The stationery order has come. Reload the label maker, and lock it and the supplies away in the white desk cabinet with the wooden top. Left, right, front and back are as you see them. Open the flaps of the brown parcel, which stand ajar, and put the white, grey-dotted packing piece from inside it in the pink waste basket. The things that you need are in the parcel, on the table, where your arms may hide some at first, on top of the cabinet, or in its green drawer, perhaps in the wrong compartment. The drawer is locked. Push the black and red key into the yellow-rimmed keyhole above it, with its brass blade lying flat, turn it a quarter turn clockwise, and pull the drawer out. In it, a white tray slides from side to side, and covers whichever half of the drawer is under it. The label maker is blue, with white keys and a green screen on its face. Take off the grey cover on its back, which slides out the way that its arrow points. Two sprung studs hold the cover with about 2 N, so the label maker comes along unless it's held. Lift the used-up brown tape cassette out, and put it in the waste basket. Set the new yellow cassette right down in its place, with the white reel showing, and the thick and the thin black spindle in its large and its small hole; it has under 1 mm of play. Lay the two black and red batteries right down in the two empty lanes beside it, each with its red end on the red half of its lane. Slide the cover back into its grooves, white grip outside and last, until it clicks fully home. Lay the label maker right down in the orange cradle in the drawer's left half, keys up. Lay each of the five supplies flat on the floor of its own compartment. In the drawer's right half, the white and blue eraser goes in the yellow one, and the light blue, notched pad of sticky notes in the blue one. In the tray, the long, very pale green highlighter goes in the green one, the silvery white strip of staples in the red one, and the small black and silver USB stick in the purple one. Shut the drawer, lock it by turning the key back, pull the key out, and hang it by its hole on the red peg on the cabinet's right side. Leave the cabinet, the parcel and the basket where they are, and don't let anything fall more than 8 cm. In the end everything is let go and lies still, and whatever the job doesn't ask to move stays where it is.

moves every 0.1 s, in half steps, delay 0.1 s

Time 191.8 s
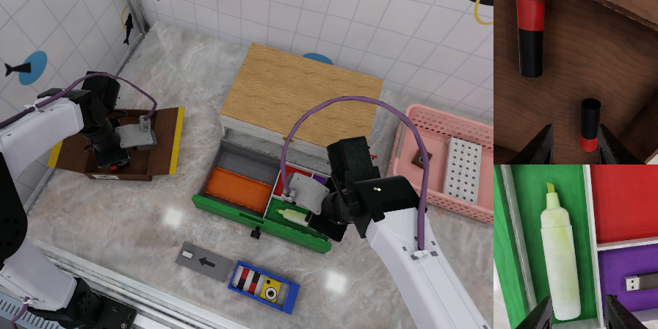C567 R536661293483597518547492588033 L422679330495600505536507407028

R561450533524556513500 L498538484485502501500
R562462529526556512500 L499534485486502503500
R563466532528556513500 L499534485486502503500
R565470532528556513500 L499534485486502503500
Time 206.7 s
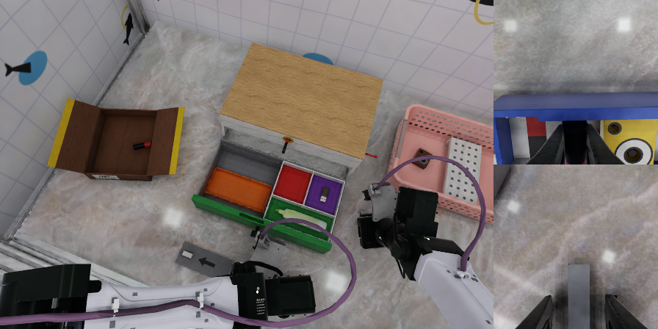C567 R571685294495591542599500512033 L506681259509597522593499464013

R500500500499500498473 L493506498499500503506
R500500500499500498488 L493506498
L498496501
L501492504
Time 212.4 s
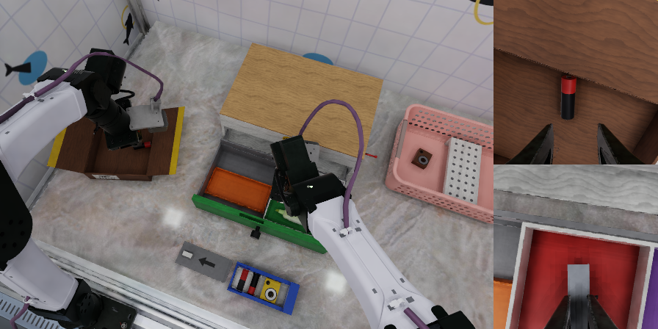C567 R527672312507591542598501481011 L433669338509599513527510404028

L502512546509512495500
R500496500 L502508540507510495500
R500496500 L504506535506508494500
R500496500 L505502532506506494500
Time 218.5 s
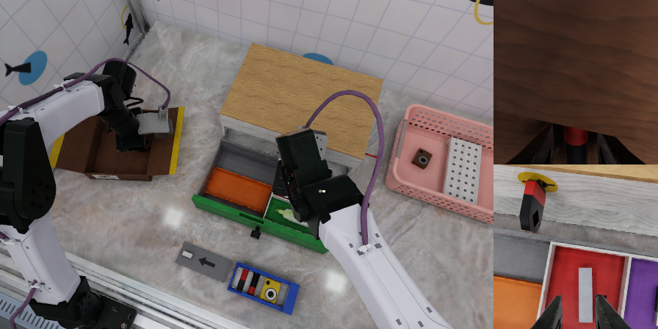C567 R527659313504586550598506483023 L433685341511599502522500403016

R517484424490472495500 L501498502500500500490
R517452419496466499506 L501500502501500502494
R519434418498462501506 L501500502501500502494
R520442427496466501500 L501500502500500500494
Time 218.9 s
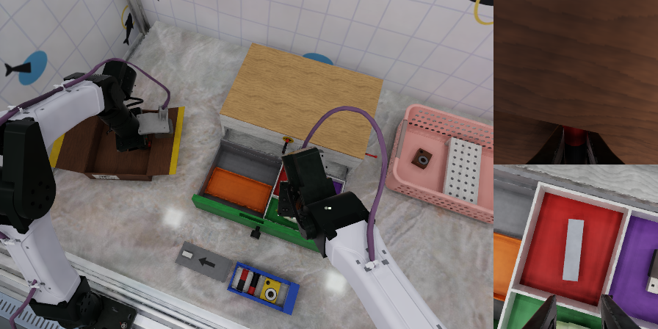C567 R529661301498590544600503497031 L433685341511599502523499403013

R519458418492462501506 L501470508508500499490
R520472408489456500506 L502440516519500499490
R517478417489464500500 L502438516519500499490
R517474417492460503507 L502422518525500497490
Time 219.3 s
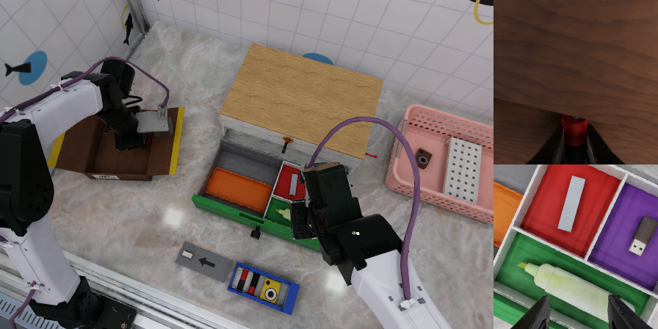C567 R532659292492591540599503512036 L433681342511599505523503403013

R514472416496456506507 L502422518523500498490
R513478425495462504500 L502442512517500500490
R509476426496462506506 L517448489510494498490
R506478430498460507506 L533452469506486498490
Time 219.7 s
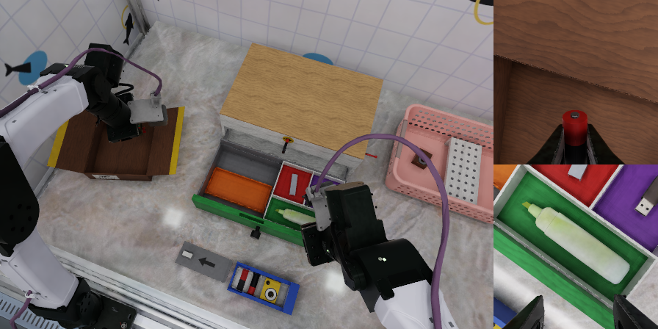C567 R534657282483592535595505531046 L433670344513598517524513404013

R509484426496462508500 L538456458504484499490
R509484426499462509506 L546462445500480500490
R504484430502462510506 L546472441498476501490
R506488428502460510500 L544478435496472501490
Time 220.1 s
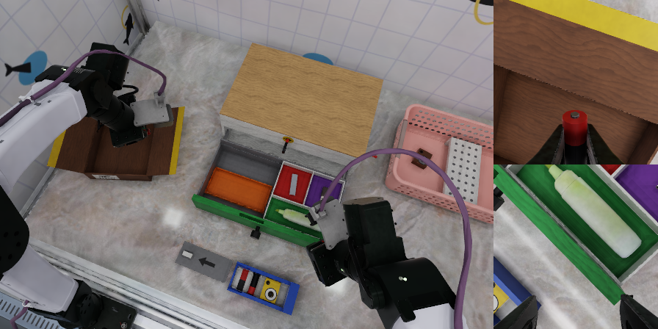C567 R536658275477592531589508545053 L440663337514597518530514405013

R501484444501470508500 L529488456498478501490
R500486447502470510507 L529488457501476502490
R499488445504468511507 L532488452501472502490
R504494435505464513500 L540486441501470502490
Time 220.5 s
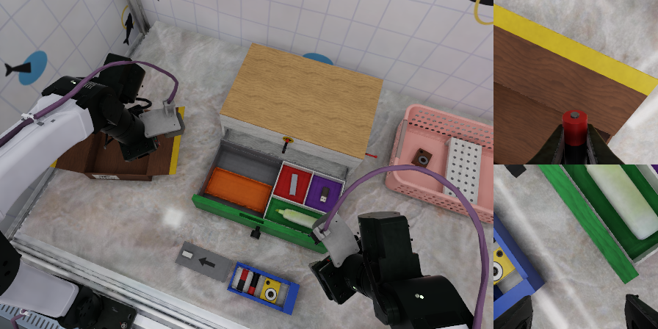C567 R537659268470591528581510557059 L447660328513598517539511409013

R498488448504472511500 L534486458503478501490
R495488451507470512506 L532488459503474501490
R494490449507468514506 L533494456502470499490
R498496441510466516500 L539496443500468500490
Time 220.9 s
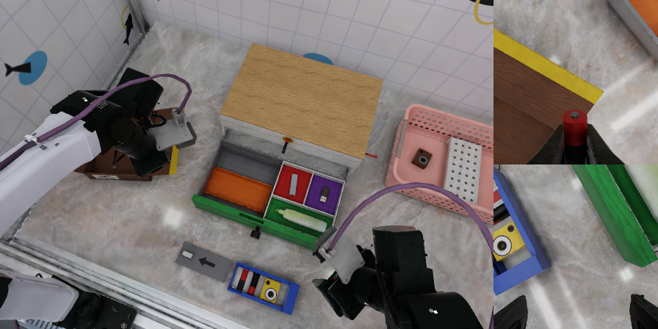C567 R538660263463589526573511568065 L454658319513598517548509413013

R496488453507474514500 L534494458503476501490
R490490455510472516507 L532494461504474501490
R491492457512470517507 L533498456504470501490
R492498450515468518500 L540500445504466499490
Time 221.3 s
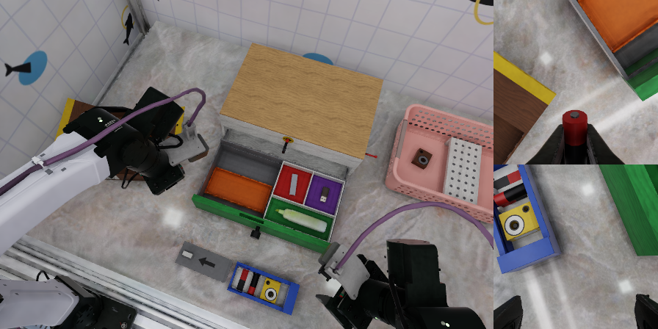C567 R539662258456586524564511576071 L461657310512598517557507418013

R490492461514474514500 L531498461506474498490
R488490468516474515506 L530500466508472497490
R487494471519472518506 L535502462508470497490
R490500467520470520500 L545504449508468497490
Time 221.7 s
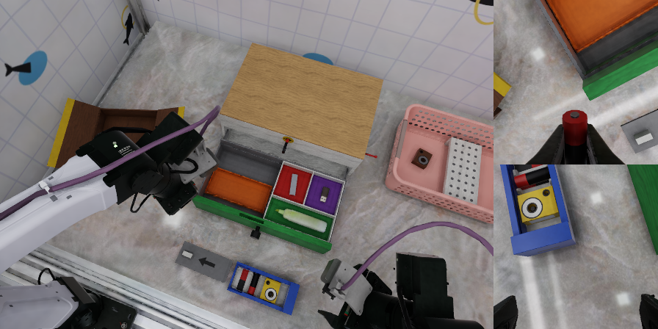C567 R540665252448583523553510584078 L468657299512598517566505425013

R487494475519476517500 L538500465509474497490
R483492483523476517507 L533502469509470495490
R483498483526474518507 L536506465511468494490
R484504480526474520500 L547508455510466492490
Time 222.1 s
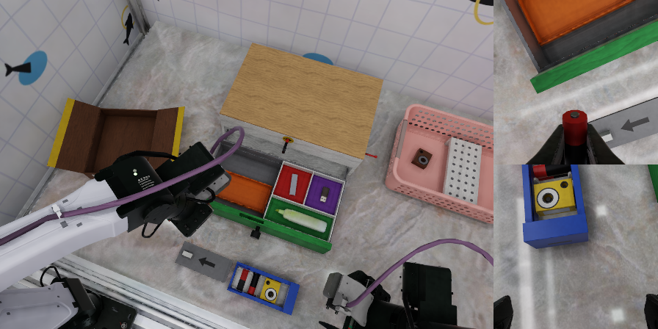C567 R540668250442579522544507589083 L474658291511598518573504431013

R486498486521480518500 L540506469510474492490
R485488493516486513500 L540506475511472490490
R486484497510490511500 L545510471513468489490
R486486492504494511500 L557514458512468487490
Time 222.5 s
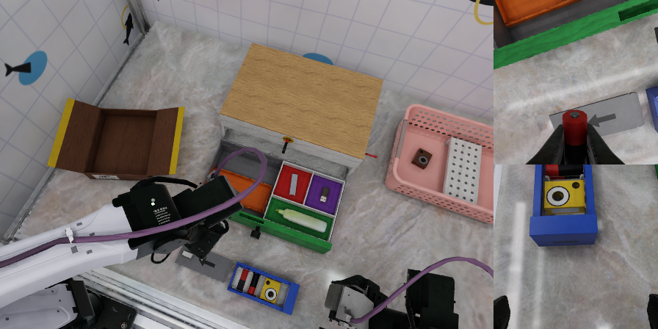C567 R540669249437574525536500593085 L480659281511598519580503441013

R488488490502496510500 L552510473512476487490
R490490489499498509500 L549518478510472488490
R492492490498498507500 L552526475510468488490
R495492491498500505500 L562534460510468488490
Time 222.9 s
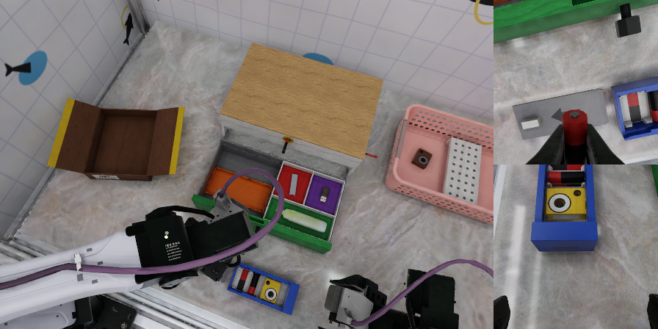C567 R539668249435572525535499594085 L486660273514597521585499448013

R497494492 L552530473509476490490
R497496492 L550532480510474488490
R498498494 L548532485510474486490
R499498496 L551534482510474486490
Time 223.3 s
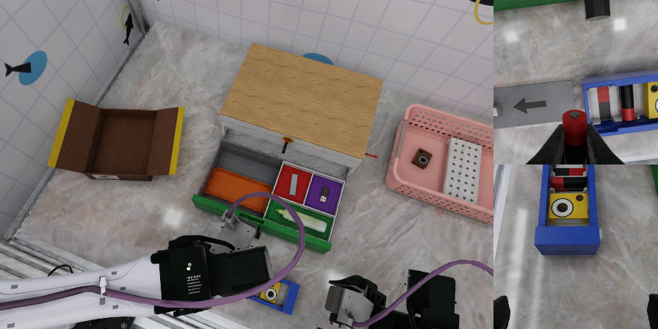C567 R538668248434571524534500594085 L492664264516596522591495458013

L547534478510480488490
L540528492510482488490
L530530502511486490490
L525532510511490494490
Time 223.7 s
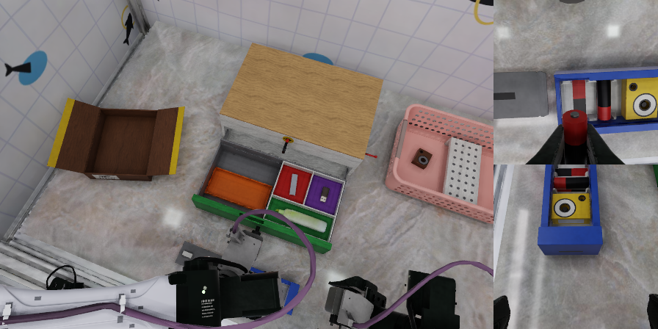C567 R538668248434571524534500594085 L496667260518596523593492464013

L521534511511494496490
L521534511511496496490
L521532510511498496490
L521530510511498496490
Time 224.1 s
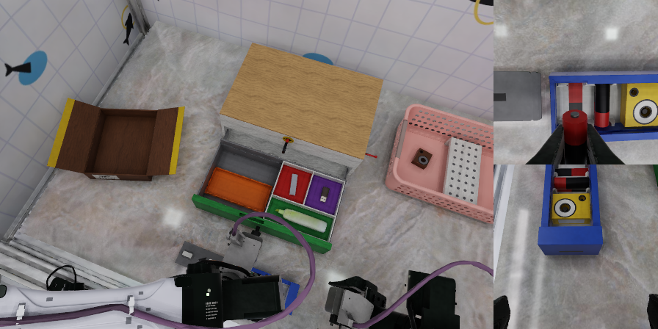C567 R538668248434571524534500594085 L497670259518596523594491467013

L521532510512498498490
L519526510512500498490
L517522511510500498490
L515516512510500498490
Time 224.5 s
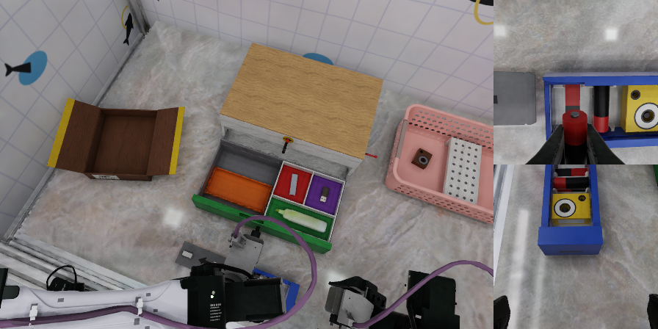C567 R538668248434571524535501594085 L498672259518595524594491467013

L513514512510500498490
L513514512510500498490
L513516512510500498490
L510514511510500498490
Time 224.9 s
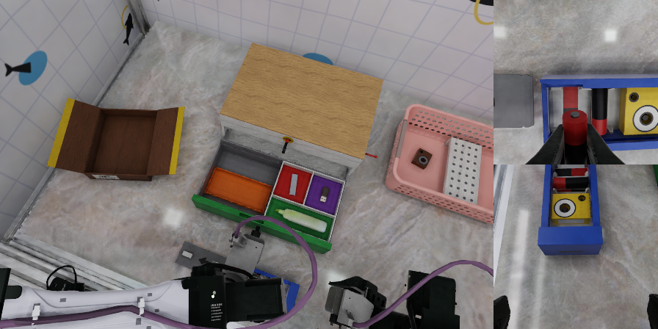C567 R538668248434571524535501594085 L499673259518595525594491467013

L506508506508500499490
L506500504
L503498503
hold
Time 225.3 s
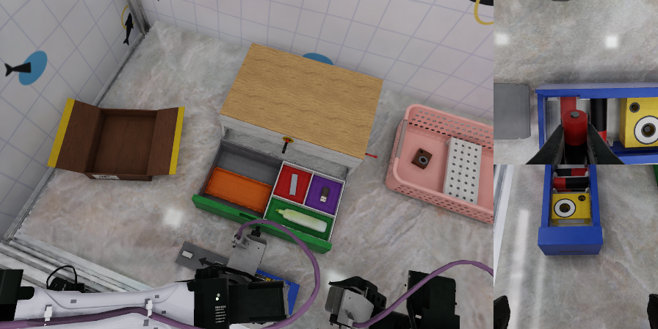C567 R538668248434571524535501594085 L499674260519594528594491466013

hold
hold
hold
L496516499498500507490
L492528501498498511490
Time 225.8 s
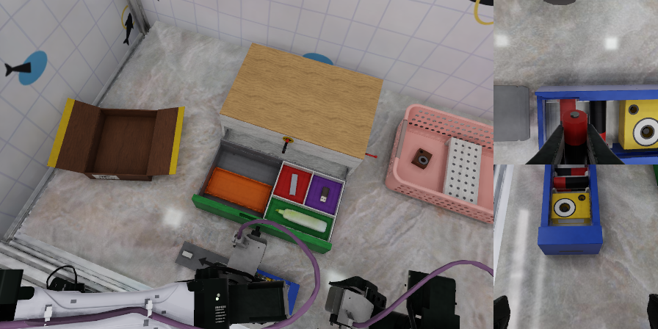C567 R538668248434571524535501594085 L500674260519594529594491466013

L492534501498498513490
L494524502497498510490
L499510498
L501504497499500503490
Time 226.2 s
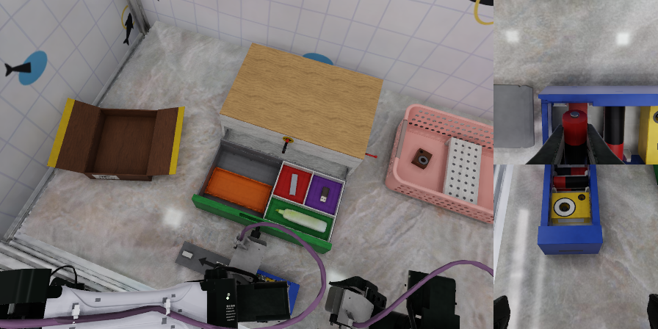C567 R538668248434571524535501594085 L498680260512595528594498467013

L502504493
L502508495499502503490
L504506492
L502506489499504503490
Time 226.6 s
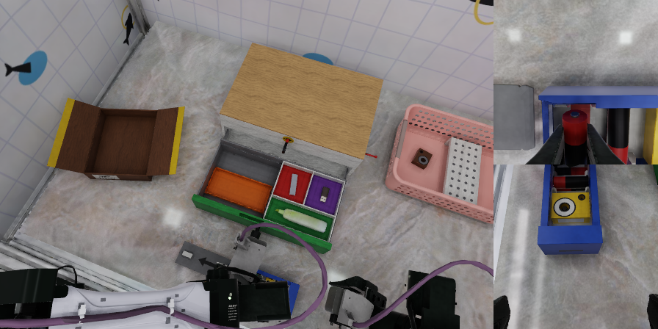C567 R538668248434571524535501594085 L498681260511595528594499467013

L501506491
L500510494498502505490
L501510496
L503508497498498505490
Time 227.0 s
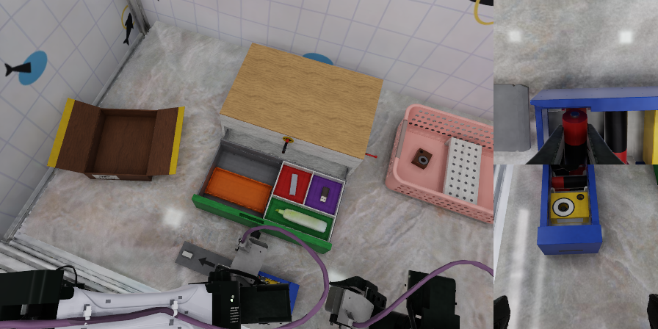C567 R538668248434571524535501594085 L498682260511595528594500466013

L501504497
L503500497
L503500497
L503500497
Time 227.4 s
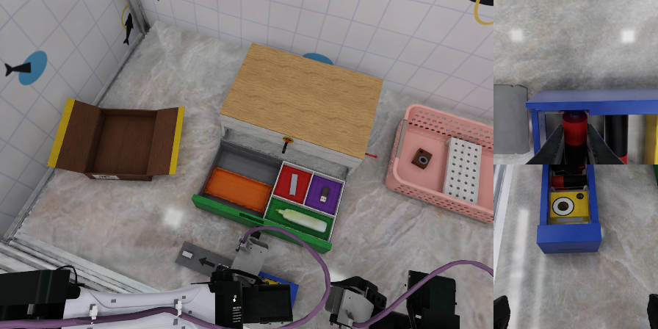C567 R538668248434571524535501594085 L498683260510595528594501466013

L503500497
L503500497
hold
hold
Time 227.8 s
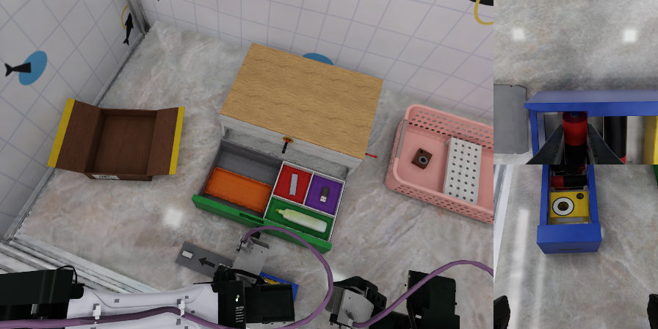C567 R538668248434571524535501594085 L498683260508596528594502466013

hold
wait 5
L501500497498500501514
L501500497498500501506
hold
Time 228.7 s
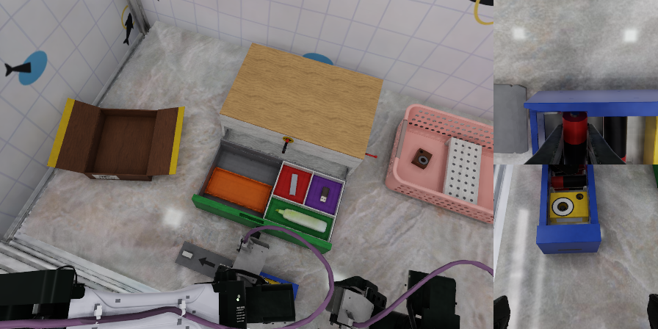C567 R538668248434571524535501594085 L498683259508596527594502467022

hold
L505476502501502491500
L511456502503500484500
L518428502503502473500
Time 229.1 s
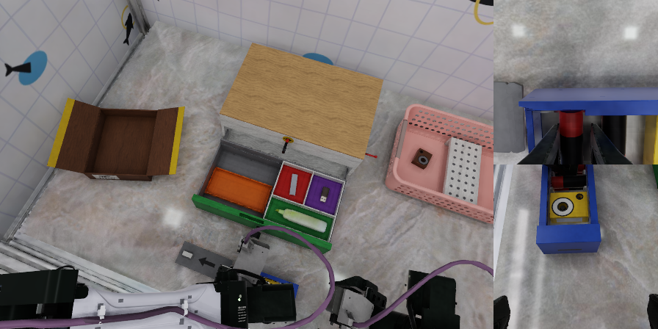C567 R538668248434571524535501594085 L499683259508596527594501467019

L523402504503502463500
L518416504503502467500
L498446507498516488500
L478478510493528509500
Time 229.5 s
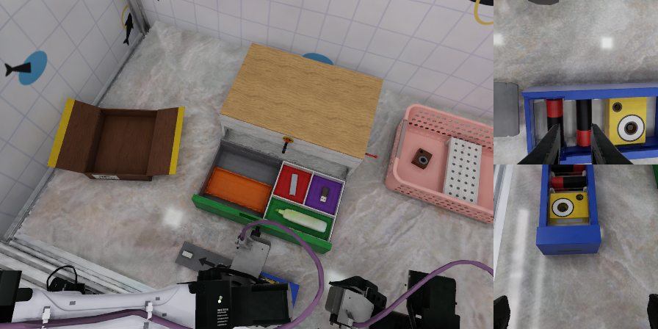C567 R538668248434571524535500594085 L502672259522594527593488466019

L467494510489542517500
L461492516488548519500
L461490514485554516500
L459486511483558512500
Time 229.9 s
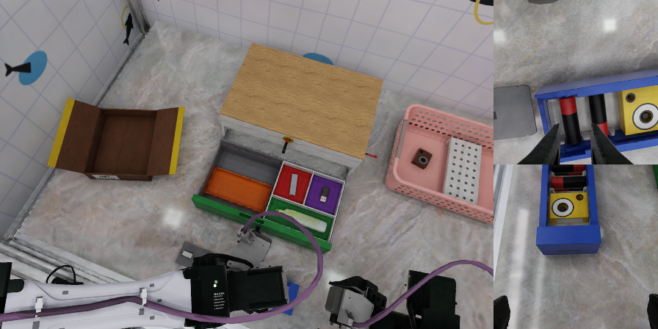C567 R538668248434571524535500594085 L498673261517597517587493451019

R488502502 L458484509481560507500
R476502504 L458484507480560503500
R465504504 L455488504478562497500
R462508505500500500500 L451494501477562496500
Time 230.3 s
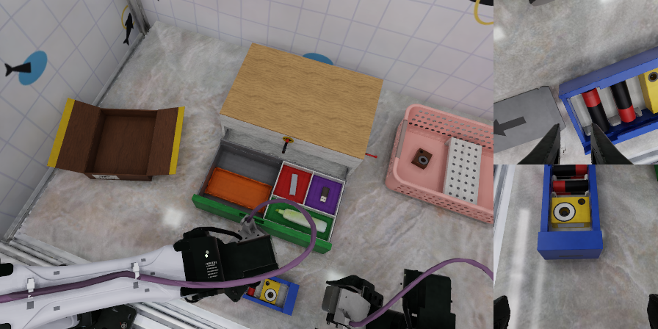C567 R536667248434571524534500594085 L494672264517599505575491435019

R463512505 L446498498478562491504
R465518502496504501500 L447498496478564487500
R466520500494506500500 L449496495480562480500
R466522500494506500500 L451494494482562475500
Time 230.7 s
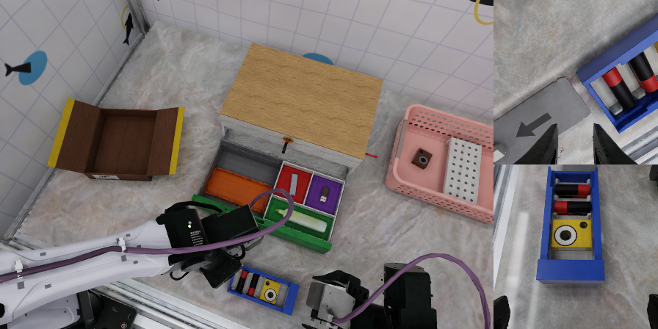C567 R529667250433570523531498595085 L487672267519597488554479419022

R464522500494506500500 L453494494485560469500
R464524500494506500500 L457494492485558465500
R465524502494506500500 L459494494488556462500
R467526502493506498500 L461492493491554457500
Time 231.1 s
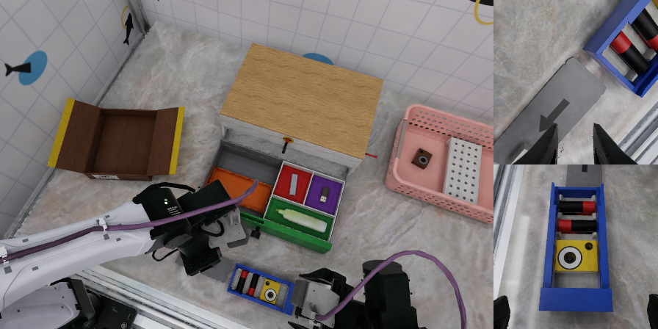C567 R522667251432570523531498595085 L480673269527593476532468411022

R481528501493506498500 L465490491495552451500
R492528496493506498500 L468490493498550448500
R502528495493506498500 L470488494503548444505
R503528490493504498500 L475488494508544440505
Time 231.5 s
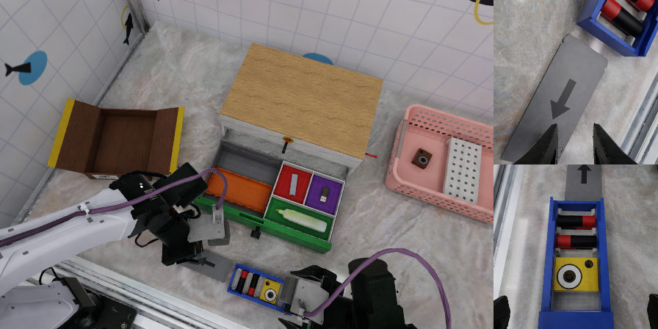C567 R519667253432569524532498595085 L473674270537586466509460409024

R502528489492504496500 L475488496513542438500
R502528489492502496500 L478486497517538436500
R503524490493502498500 L480486499522534437500
R502514495 L482486498525532435500
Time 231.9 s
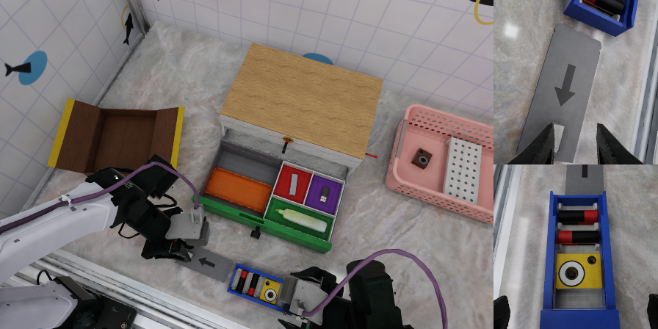C567 R520669252433571523533500594085 L468674272550578463490463408027

R501506497 L492484495522526449500
L494484496523522451500
L494484496522518456500
L487486494520514456500
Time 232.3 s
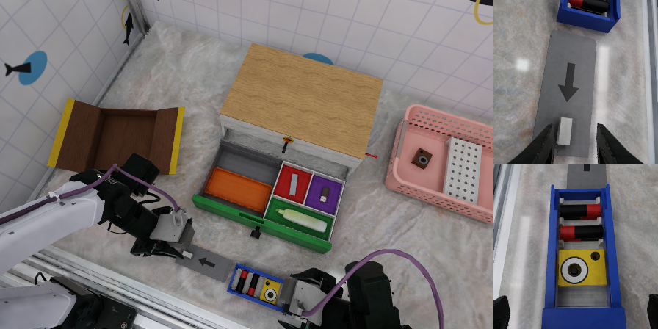C567 R520670251433571523533500594085 L465675273561570464474475407027

L493486492516512467500
L495486491517512466500
L495488491517510466500
L488492491519508463500
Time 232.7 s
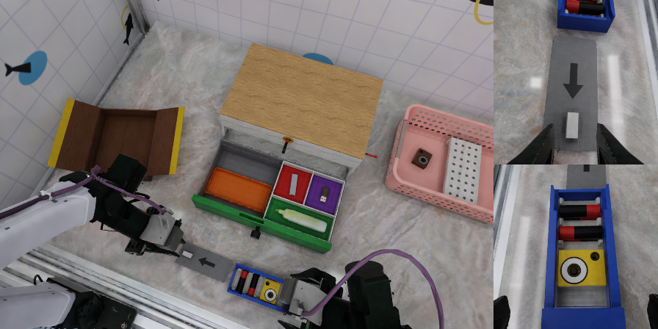C567 R520670251433571523533500594085 L463674274569564467467488406027

L490492491516506467500
L496490489512506474500
L502492487506506481500
L503492484501504485500
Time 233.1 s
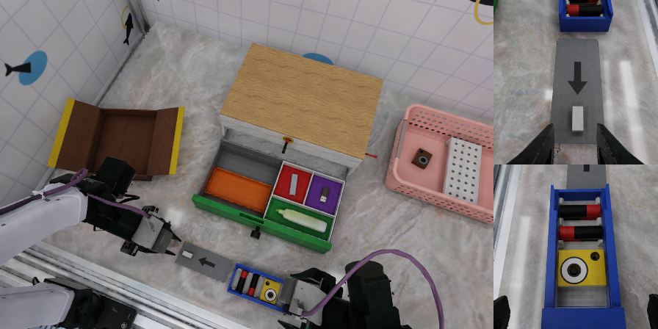C567 R520670251433571523533500594085 L462674275574560470465497407027

L503494484498502488500
L501494485498500488500
L500494487497500491500
L500496494498500494500
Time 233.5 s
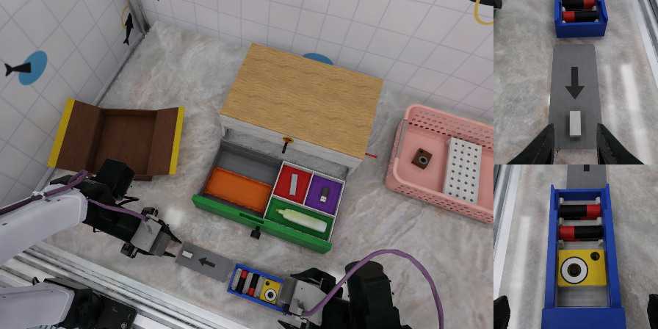C567 R520670251433571523533500594085 L462674274576557469463499407027

L501496496
L501498496
L499500496
L499500496
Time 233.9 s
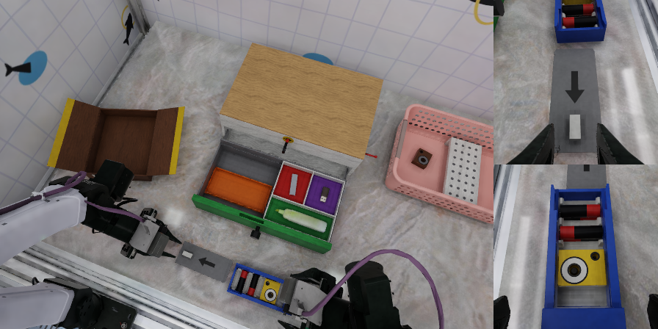C567 R520670251433571523533500594085 L462673274577556469463501407027

L499500496
L499500496
L499500496
hold
hold
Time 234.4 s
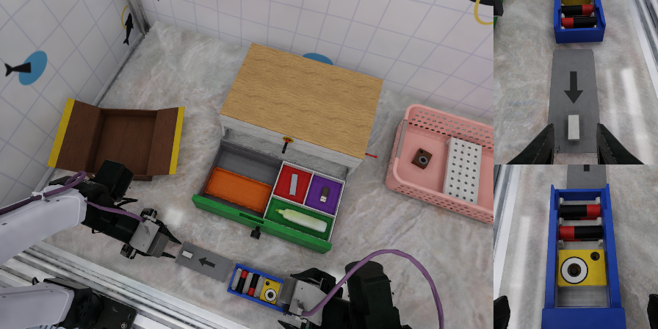C567 R520670251433571523533500594085 L462673274577556469463500407027

hold
hold
hold
R501522502 L517518506511498496500
R501540504 L532530512519498493500
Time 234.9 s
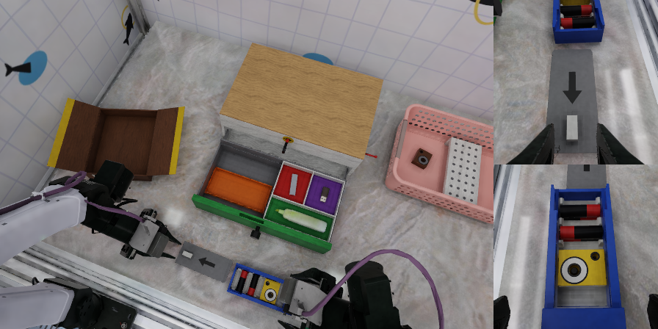C567 R520671251433571523533501594085 L462673273577556469463499407027

R500542506 L534528517523496492500
R498538513 L532522529521496492500
R497528520509498501500 L525516533516494492500
R499528520509498501500 L522516526512496493500
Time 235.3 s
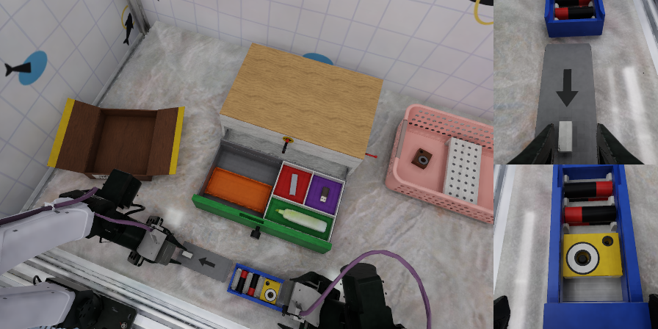C567 R520678250434572520533504594085 L465679272577556471464502407027

R500526517509498501500 L517518517507498495500
R500516517509498501500 L516514513505500496500
R500506517509498501500 L511512513503500497500
R499500515509498501500 L510512509501500497500
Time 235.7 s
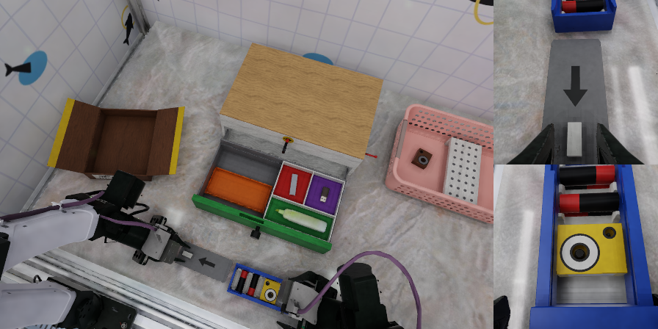C567 R520682250434572520533504594085 L466681272578557472465502406027

R498500513508498499500 L508514504499500498500
R500500511506498500500 L505514502497500499500
R501502508 L504514501497500499500
R501502508 L506508504
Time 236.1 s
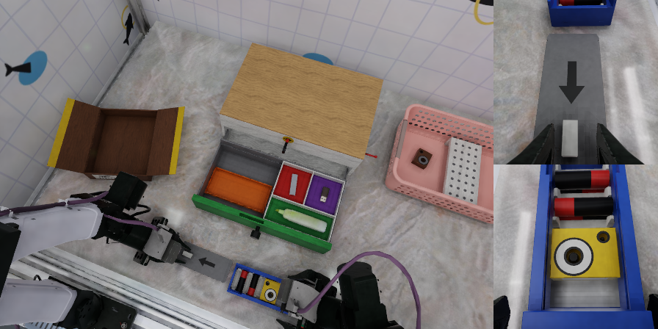C567 R520682251434572522532501595085 L466684271577556470465498406027

R500502506 L507504508
R501500504 L508502510
L508502510505500496500
L508502510505500496500
